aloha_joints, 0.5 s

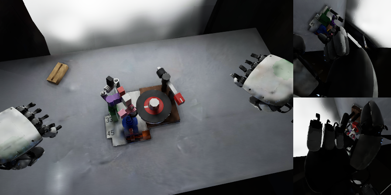R joints -55 -23 46 -12 41 -66, 413 -287 189, 11 30 -95, -79 -55 -27, 34, tips 43 104 69, 46 44 74, 27 74 4, 40 74 -9, 51 73 -27. L joints 67 -30 55 24 -61 46, 365 251 163, -23 -47 -85, 64 -73 23, 33, tips 35 -102 70, 35 -44 71, 12 -75 5, 24 -77 -10, 38 -77 -26. Camera 224 18 640, 42 -7 -90, -16 -99 0
[1.164, -0.527, 0.954, 0.421, -1.059, 0.800, 0.35, 0.035, -0.102, 0.070, 0.035, -0.044, 0.071, 0.012, -0.075, 0.005, 0.024, -0.077, -0.010, 0.038, -0.077, -0.026, -0.956, -0.404, 0.796, -0.209, 0.714, -1.156, 0.35, 0.043, 0.104, 0.069, 0.046, 0.044, 0.074, 0.027, 0.074, 0.004, 0.040, 0.074, -0.009, 0.051, 0.073, -0.027]

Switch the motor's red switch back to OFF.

[1.256, -0.541, 1.126, 0.330, -1.167, 0.590, 0.42, 0.035, -0.102, 0.070, 0.035, -0.044, 0.071, 0.012, -0.075, 0.005, 0.024, -0.077, -0.010, 0.038, -0.077, -0.026, -0.956, -0.404, 0.796, -0.209, 0.714, -1.156, 0.41, 0.043, 0.103, 0.069, 0.046, 0.044, 0.074, 0.027, 0.074, 0.004, 0.040, 0.074, -0.009, 0.051, 0.073, -0.027]
